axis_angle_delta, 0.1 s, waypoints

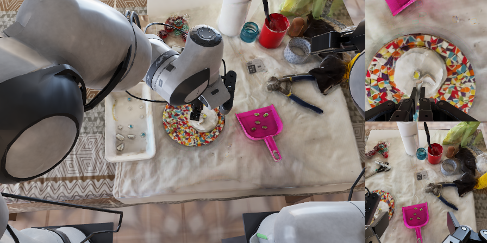R 350 -344 400, 48 2 -87, 1 -100 -1, 88. L 386 -89 52, -3 -1 -100, -97 26 3, 8. Camera -3 -2 863, 41 -5 -91, -6 -100 2

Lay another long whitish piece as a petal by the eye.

left position: 0.6 0.2 -0.1; rotation: 0.48 -0.87 -0.07 1.9; gripper: 0.0
